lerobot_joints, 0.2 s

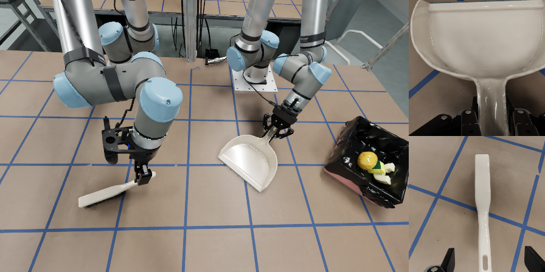R joints 107 -63 85 -114 -115 86, 633 -159 180, 15 -40 -91, -93 -36 0, 79. L joints -58 -92 -145 -23 61 74, 447 347 67, 34 -31 -89, -68 -73 0, 30. Camera 814 24 705, -50 6 -86, 2 100 6
{"right_j1.pos": 107.1, "right_j2.pos": -63.3, "right_j3.pos": 84.7, "right_j4.pos": -114.2, "right_j5.pos": -115.3, "right_j6.pos": 86.0, "right_grip.pos": 90, "left_j1.pos": -58.3, "left_j2.pos": -92.3, "left_j3.pos": -144.7, "left_j4.pos": -23.3, "left_j5.pos": 61.3, "left_j6.pos": 73.9, "left_grip.pos": 34}

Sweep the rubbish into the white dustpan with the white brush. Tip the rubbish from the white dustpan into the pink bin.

{"right_j1.pos": 107.1, "right_j2.pos": -63.3, "right_j3.pos": 84.7, "right_j4.pos": -114.2, "right_j5.pos": -115.3, "right_j6.pos": 86.0, "right_grip.pos": 90, "left_j1.pos": -58.2, "left_j2.pos": -92.4, "left_j3.pos": -144.9, "left_j4.pos": -23.1, "left_j5.pos": 61.1, "left_j6.pos": 74.0, "left_grip.pos": 0}
